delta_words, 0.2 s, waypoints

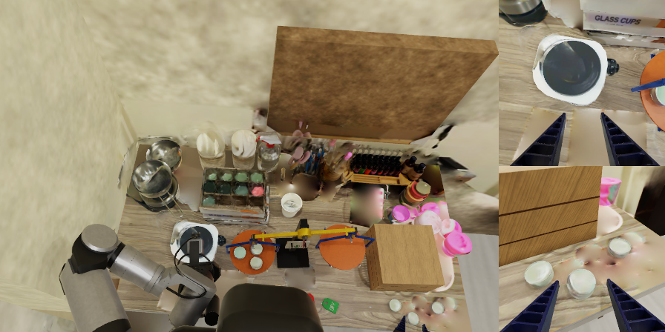R 558 1275 128, 38 37 85, 91 0 -40, 61. L -121 1170 289, -4 82 58, 100 0 7, 46. Camera 1301, 2 88 48, 100 -2 0

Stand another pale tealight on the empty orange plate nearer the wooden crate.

R right 1 down 10 away 8 tipaway 0 open 1 L right 0 tipaway 0 open 1
